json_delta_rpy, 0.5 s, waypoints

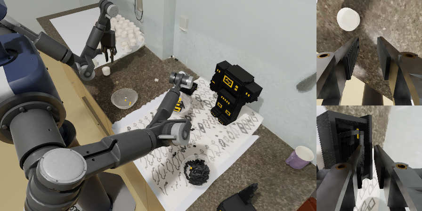R 776 52 76, 65 40 -65, 63 21 75, 14. L 453 416 141, -8 3 -100, 66 -75 -7, 26. Camera 83 -656 933, 38 55 -74, 83 -56 0

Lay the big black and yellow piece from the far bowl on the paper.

{"right": {"position": {"x": 1.7, "y": -0.1, "z": 30.3}, "rotation": {"roll": -0.1, "pitch": -0.4, "yaw": 0.1}, "grip": 0.65}, "left": {"position": {"x": 0.1, "y": 0.0, "z": 0.0}, "rotation": {"roll": 0.1, "pitch": 0.0, "yaw": 0.1}, "grip": 0.39}}
